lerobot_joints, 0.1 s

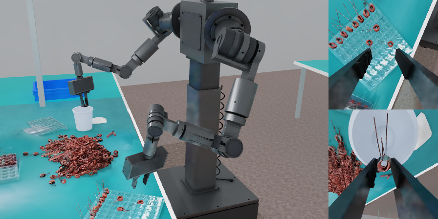R joints 136 -72 -68 -62 -5 116 44, 613 -437 169, -9 14 -99, -83 -56 0, 24. L joints 70 60 -92 -90 -42 100 55, 525 533 145, 11 -38 -92, -96 -28 0, 44. Torso joints 136. Base. Camera 833 1713 901, -31 -89 -34, -94 33 0
{"right_j1.pos": 136.2, "right_j2.pos": -72.4, "right_j3.pos": -68.1, "right_j4.pos": -62.4, "right_j5.pos": -5.0, "right_j6.pos": 116.0, "right_j7.pos": 44.1, "right_grip.pos": 25, "left_j1.pos": 70.5, "left_j2.pos": 60.2, "left_j3.pos": -92.3, "left_j4.pos": -90.3, "left_j5.pos": -42.1, "left_j6.pos": 100.5, "left_j7.pos": 55.5, "left_grip.pos": 45, "t1.pos": 136.0, "forward.pos": 0.0, "left.pos": 0.0, "turn_left.pos": 0.0}

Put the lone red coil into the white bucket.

{"right_j1.pos": 136.3, "right_j2.pos": -72.2, "right_j3.pos": -68.0, "right_j4.pos": -62.2, "right_j5.pos": -5.0, "right_j6.pos": 116.0, "right_j7.pos": 44.0, "right_grip.pos": 0, "left_j1.pos": 70.5, "left_j2.pos": 60.2, "left_j3.pos": -92.3, "left_j4.pos": -90.3, "left_j5.pos": -42.1, "left_j6.pos": 100.5, "left_j7.pos": 55.5, "left_grip.pos": 44, "t1.pos": 136.0, "forward.pos": 0.0, "left.pos": 0.0, "turn_left.pos": 0.0}
